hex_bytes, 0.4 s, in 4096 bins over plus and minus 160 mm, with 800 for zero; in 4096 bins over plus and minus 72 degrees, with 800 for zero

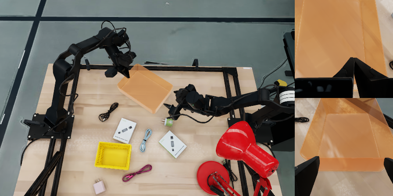R 124 923 436, -68 53 51, 60 -1 80, 79. L -98 920 563, 43 78 -45, -59 -14 -79, 0. Camera 1031, 1 90 43, 100 -1 0

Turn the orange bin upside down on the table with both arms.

80080080080080080000B65B72566189589A870FFF
